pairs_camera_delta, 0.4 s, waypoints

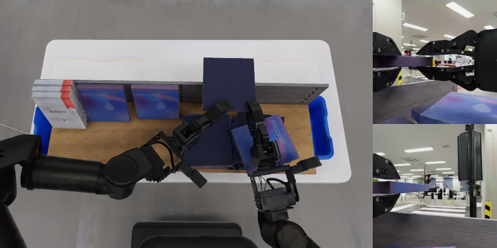R 176 -49 741, -18 -94 29, 0 30 95, 23. L 103 -45 743, 78 -60 18, 1 30 95, 18. Camera 1002, 0 -30 -95

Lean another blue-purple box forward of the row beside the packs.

R: position x=+0 y=+0 z=+0 rotation rx=+0.1 ry=+0.0 rz=-0.1 grip=+47 | L: position x=+0 y=+2 z=+3 rotation rx=-0.3 ry=-0.2 rz=+0.1 grip=-18
